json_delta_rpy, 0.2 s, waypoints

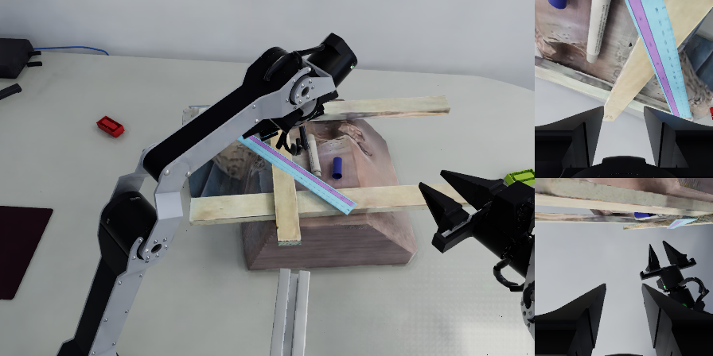R 294 -208 277, 79 60 -14, -61 79 0, 43. L 435 33 251, 61 13 -78, -45 87 -21, 44. Camera -113 4 777, 61 6 -79, 10 -99 0

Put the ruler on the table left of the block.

{"right": {"position": {"x": -0.1, "y": 0.2, "z": -0.1}, "grip": 0.50}, "left": {"position": {"x": -3.1, "y": 23.6, "z": -0.9}, "rotation": {"roll": 2.4, "pitch": -1.7, "yaw": 9.0}, "grip": 0.56}}
